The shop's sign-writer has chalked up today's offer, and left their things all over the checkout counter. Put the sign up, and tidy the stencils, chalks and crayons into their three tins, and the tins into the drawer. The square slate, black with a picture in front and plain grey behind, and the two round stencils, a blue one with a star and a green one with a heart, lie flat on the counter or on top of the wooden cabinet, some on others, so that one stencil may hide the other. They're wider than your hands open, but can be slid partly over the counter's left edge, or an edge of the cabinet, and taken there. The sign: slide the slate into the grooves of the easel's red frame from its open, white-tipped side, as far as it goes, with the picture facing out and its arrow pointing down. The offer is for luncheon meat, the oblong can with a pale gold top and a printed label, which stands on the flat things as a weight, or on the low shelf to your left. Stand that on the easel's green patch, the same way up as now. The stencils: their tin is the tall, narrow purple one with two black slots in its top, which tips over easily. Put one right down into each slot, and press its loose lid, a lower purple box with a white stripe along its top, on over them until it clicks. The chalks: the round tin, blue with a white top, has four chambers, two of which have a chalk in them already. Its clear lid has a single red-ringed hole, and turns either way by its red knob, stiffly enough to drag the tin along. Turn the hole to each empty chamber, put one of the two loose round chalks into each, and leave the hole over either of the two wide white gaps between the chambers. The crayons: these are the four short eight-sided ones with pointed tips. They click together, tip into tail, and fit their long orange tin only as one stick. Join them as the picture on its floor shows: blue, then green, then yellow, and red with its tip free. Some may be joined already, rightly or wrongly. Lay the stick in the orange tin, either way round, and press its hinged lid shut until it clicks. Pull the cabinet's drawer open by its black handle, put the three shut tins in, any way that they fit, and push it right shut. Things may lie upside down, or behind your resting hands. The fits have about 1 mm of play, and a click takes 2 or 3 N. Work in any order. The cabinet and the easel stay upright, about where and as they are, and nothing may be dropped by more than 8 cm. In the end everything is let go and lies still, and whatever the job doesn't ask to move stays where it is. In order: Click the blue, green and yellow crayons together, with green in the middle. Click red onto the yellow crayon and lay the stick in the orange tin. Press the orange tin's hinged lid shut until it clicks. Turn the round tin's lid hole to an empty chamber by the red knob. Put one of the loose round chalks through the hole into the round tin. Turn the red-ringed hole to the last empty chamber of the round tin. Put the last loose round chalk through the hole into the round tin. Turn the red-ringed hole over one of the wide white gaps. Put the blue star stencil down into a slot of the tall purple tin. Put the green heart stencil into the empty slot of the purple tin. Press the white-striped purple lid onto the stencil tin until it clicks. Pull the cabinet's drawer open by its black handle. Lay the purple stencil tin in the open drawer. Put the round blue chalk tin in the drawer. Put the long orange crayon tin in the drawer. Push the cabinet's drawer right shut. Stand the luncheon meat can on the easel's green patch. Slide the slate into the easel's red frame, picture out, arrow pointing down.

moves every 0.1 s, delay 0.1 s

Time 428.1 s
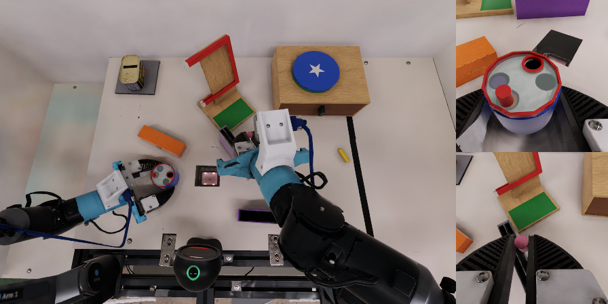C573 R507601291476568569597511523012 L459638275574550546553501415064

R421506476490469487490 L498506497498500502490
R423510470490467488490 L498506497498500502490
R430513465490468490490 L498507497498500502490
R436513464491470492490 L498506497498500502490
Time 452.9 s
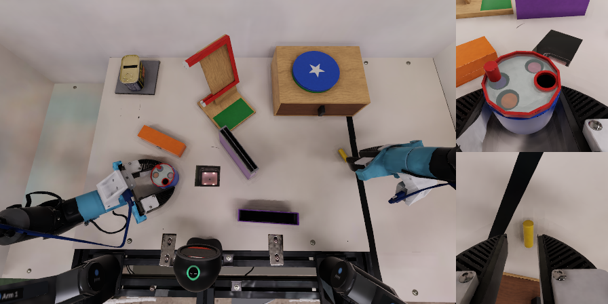C573 R588634290485594530412501453029 L459638275574550546553501415064

R497515502 L498506497498500502490
R496517502 L498506497498500502490
R496519501 L498506497498500502490
R496518501 L498506498498500502490
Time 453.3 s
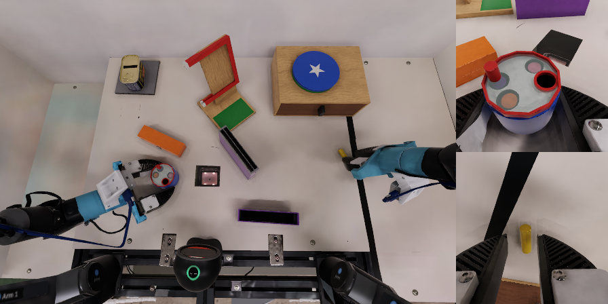C573 R587637290484594529411500454029 L459638275574550546553501415064

R497513500 L498506498498500502490
R498508499 L498506497498500502490
R499505499 L498506497498500502490
R500504498 L498506497498500502490
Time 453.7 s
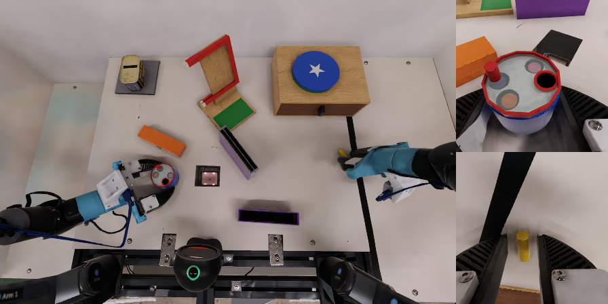C573 R586640291484594530411500454029 L459638275574550546553501415064

R500504498 L498506498498500502490
R500503498 L498506497498500502490
R500502498 L498506497498500502490
R500502498 L498506498498500502490
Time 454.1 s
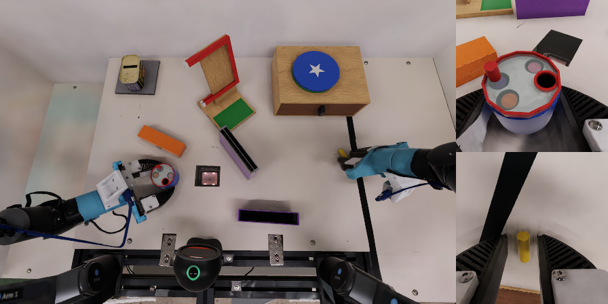C573 R586641291485594530411500453029 L459638275574550546553501415064

R500502498500500501476 L498506497498500502490
R500502498500500501476 L498506497498500502490
R498502497499500501487 L498506497498500502490
R498502497499500501494 L498506497498500502490
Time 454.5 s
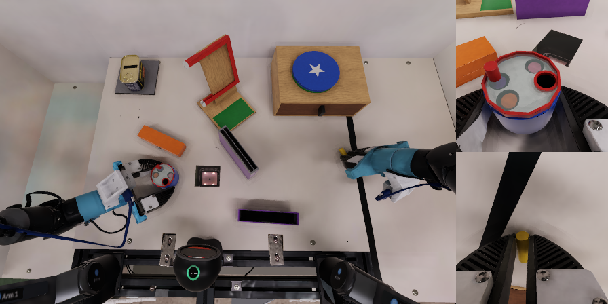C573 R587641292485594531412502453012 L459638275574550546553501415064

R498502497499501501494 L498506497498500502490
R499502497499501501494 L498506498498500502490
R498502497 L498506498498500502490
R498502497 L498506497498500502490
R498502497 L498506497498500502490
R498502497 L498506497498500502490
R498502497 L498506498498500502490
R498502497 L498506498498500502490
R498502497 L498506498498500502490
R498502497 L498506497498500502490
R498492497 L498506497498500502490
R499482497 L498506497498500502490
R490473496504491494490 L498506497498500502490
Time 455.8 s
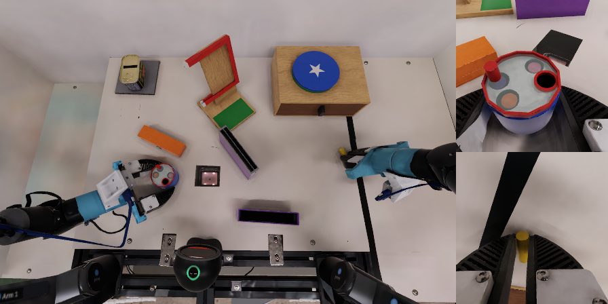C573 R586640291484594530411500454012 L459638275574550546553501415064

R484464499510482486490 L498506497498500502490
R474462502516470478490 L498506497498500502490
R466465501518463475490 L498506498498500502490
R463467502520459473490 L498506497498500502490
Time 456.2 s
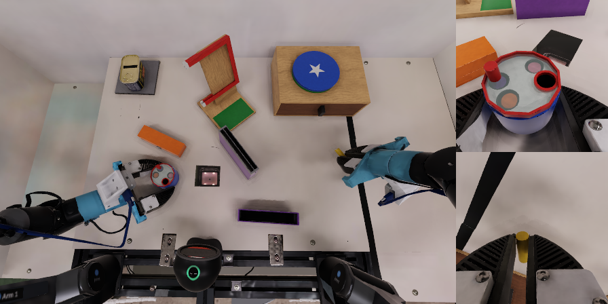C573 R577630289490592538428520433012 L459638275574550546553501415064

R462466503521458474490 L497506497498500502490
R460466503523457474490 L498506497498500502490
R458466504524456475490 L498506497498500502490
R456467503525456476490 L498506497498500502490
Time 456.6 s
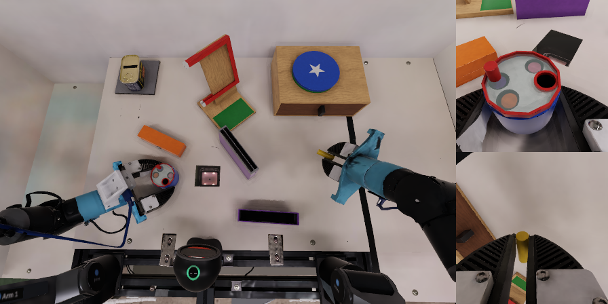C573 R561622288491585553476549417012 L459638275574550546553501415064

R454466503526456478490 L498506497498500502490
R451466501527457479490 L498506497498500502490
R449465500528456480490 L498506497498500502490
R446465499529456480490 L498506497498500502490
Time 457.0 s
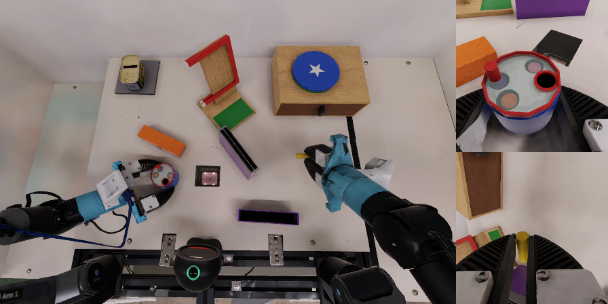C573 R545614286479573565528568433012 L459638275574550546553501415064

R444465497530456481490 L498506497498500502490
R442466495530457481490 L498506497498500502490
R440466493531457482490 L498506497498500502490
R437466492532457482490 L498506497498500502490
